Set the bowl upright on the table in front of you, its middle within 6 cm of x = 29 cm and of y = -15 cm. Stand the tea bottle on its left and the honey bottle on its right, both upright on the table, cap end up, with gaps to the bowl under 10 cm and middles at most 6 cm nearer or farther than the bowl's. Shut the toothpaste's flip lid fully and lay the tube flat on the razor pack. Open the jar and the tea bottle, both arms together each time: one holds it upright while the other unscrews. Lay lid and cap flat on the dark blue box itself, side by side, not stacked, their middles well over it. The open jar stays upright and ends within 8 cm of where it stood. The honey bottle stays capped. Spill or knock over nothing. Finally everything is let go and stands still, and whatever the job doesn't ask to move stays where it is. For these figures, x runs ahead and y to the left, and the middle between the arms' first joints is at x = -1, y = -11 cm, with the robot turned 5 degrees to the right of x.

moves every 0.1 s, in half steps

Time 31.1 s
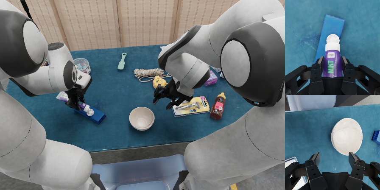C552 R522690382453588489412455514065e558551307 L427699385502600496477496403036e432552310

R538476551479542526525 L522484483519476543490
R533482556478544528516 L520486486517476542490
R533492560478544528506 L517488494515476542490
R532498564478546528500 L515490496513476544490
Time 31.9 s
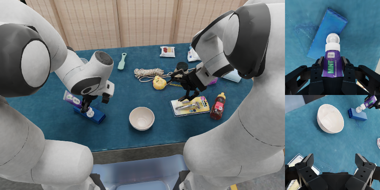C552 R535684396430571497441444558085e563553318 L431695380455590501500501400036e438551305

R540508571478546528500 L520506517498476546490
R540510571478546528500 L524512517496478548490
R542510572478546528500 L528520518494478548490
R542512572478544528500 L530524520492478547490
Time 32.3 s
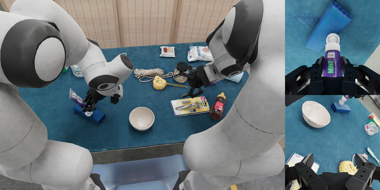C552 R541684404421561506463446575085e566555326 L433693380435576494511502401036e442553315

R543514574478544528500 L530530520490478547490
R545514574478546528500 L530532522488476547490
R545518574479546526500 L530536520486476547490
R548518572479546526500 L530538518484474546490
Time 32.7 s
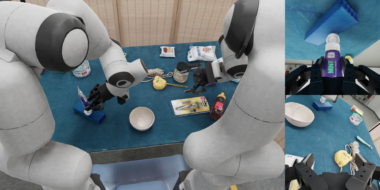C552 R547684412417553516485451586085e568558333 L435693382421560486520504402036e448559329

R548520572479546526500 L529544512486480533490
R548522570479546526500 L526548505488486519490
R548526570479546526500 L520548500491490507490
R550530571479546526500 L520552498494492499490
